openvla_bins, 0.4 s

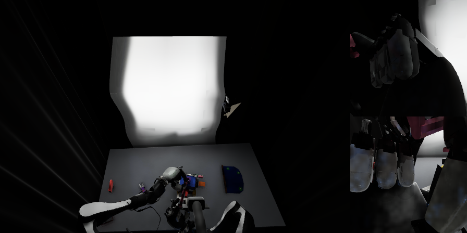R 35 475 941, 23 -96 18, 96 19 -21, 23, tips 30 100 75, 33 50 79, 25 75 10, 40 75 -2, 55 74 -17. L 64 394 983, 96 28 -6, 26 -75 61, 6, tips 36 -89 66, 34 -55 67, 16 -73 11, 31 -72 -3, 44 -72 -18. Camera 1193, -2 -71 -71

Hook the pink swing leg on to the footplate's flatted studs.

128 128 128 129 129 129 0 128 126 127 128 130 127 128 128 128 128 128 128 128 128 128 128 128 128 128 128 128 0 128 128 128 128 128 128 128 128 128 128 128 128 128 128 128
